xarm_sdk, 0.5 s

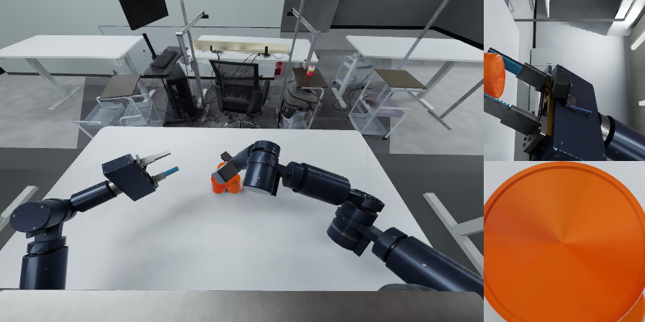R 532 67 141, 40 41 -82, 72 -70 0, 77. L 494 239 234, 57 -82 -1, 1 -1 100, 82. Base. Head 0 52. Camera 153 0 675, 62 0 -79, 0 -100 1
right.set_servo_cartesian([532.1, 66.9, 141.5, 179.9, -35.2, 45.8])
right.set_gripper_position(711)
left.set_servo_cartesian([494.4, 239.1, 234.1, 90.5, 0.1, 34.7])
left.set_gripper_position(753)
base.move(0.0, 0.0, 0.0)
head.move(0.0, 52.0)

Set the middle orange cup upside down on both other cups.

right.set_servo_cartesian([524.8, 56.8, 206.6, 179.7, -35.4, 46.5])
right.set_gripper_position(692)
left.set_servo_cartesian([494.4, 239.1, 234.0, 90.6, 0.1, 34.7])
left.set_gripper_position(754)
base.move(0.0, 0.0, 0.1)
head.move(0.0, 51.8)
